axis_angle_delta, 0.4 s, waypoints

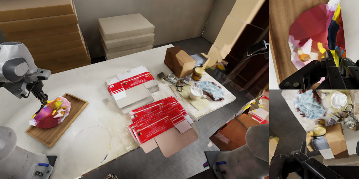R 347 -532 399, 47 1 -88, -2 100 0, 87. L 316 511 117, -17 6 -98, 54 84 -4, 9. Camera -119 -8 720, 66 -1 -75, -1 -100 0

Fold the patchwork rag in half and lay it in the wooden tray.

left position: -2.2 -5.4 -1.7; rotation: 0.44 -0.78 -0.44 1.0; gripper: 0.1
